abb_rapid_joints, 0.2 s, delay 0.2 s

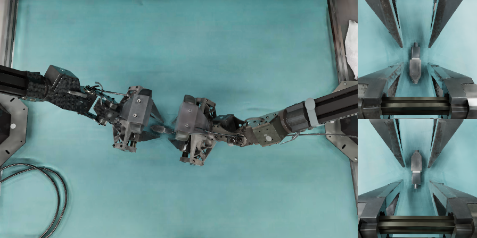R joints 9 20 35 66 -18 -48, -20 5 26, 16 70 -70, 97 -24 -1, 36. L joints 5 14 46 45 -19 -31, -9 49 19, -17 -69 -71, -97 24 0, 34. Camera -154 4 794, 21 -1 -98, -2 -100 1
T_ROB_R: MoveAbsJ [8.6,19.6,34.9,65.6,-17.6,-47.6], vmax, fine, tool0;
T_ROB_R: g_MoveTo 35.6;
T_ROB_L: MoveAbsJ [4.8,13.8,46.3,45.5,-19.2,-30.6], vmax, fine, tool0;
T_ROB_L: g_MoveTo 33.8;

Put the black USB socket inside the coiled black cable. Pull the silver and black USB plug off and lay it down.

T_ROB_R: MoveAbsJ [8.0,21.9,33.8,59.5,-18.5,-41.6], vmax, fine, tool0;
T_ROB_R: g_MoveTo 35.9;
T_ROB_L: MoveAbsJ [5.1,14.2,47.3,41.8,-21.5,-26.6], vmax, fine, tool0;
T_ROB_L: g_MoveTo 34.4;
